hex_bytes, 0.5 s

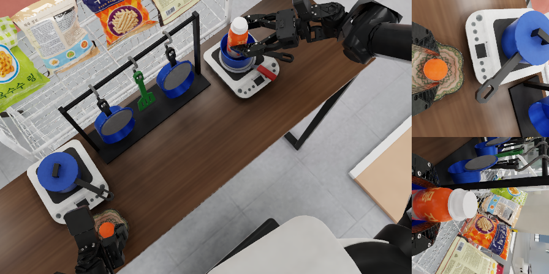R 71 907 571, -93 37 3, 3 -1 100, 49. L -242 994 89, -18 88 45, 93 0 37, 46. Camera 1040, 0 95 32, 100 0 0

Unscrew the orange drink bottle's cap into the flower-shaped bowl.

7707FD837800800800F0286480A5E08017FE801800
